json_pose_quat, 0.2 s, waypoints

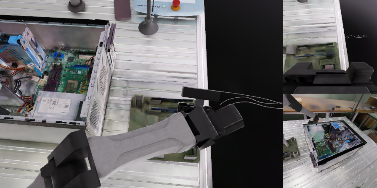R 495 -205 21, 46 31 -83, 52 -85 -3, 40. Camera 255 -239 676, 34 30 -89, 64 -77 -2
{"arm": {"position": [0.495, -0.205, 0.021], "rotation": [0.093, -0.922, -0.253, -0.278], "gripper": 0.040}}

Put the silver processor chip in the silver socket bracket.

{"arm": {"gripper": 0.054}}
